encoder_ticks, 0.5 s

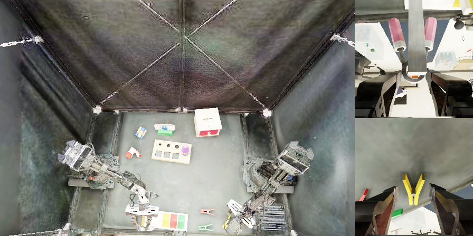R joints 55 -7 57 -12 18 19, -230 -290 36, -27 25 -93, -70 -72 0, 48. L joints -22 1 30 -57 54 -77, -285 175 150, -72 2 -69, -4 -100 1, 38. Camera -231 -4 1239, 44 2 -90, 3 -100 -1
2670,1971,2696,1915,2256,2266,48,1799,2065,2392,1403,2657,1174,38

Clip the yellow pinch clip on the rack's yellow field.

2670,1971,2696,1915,2256,2266,49,1799,2055,2394,1403,2656,1177,0
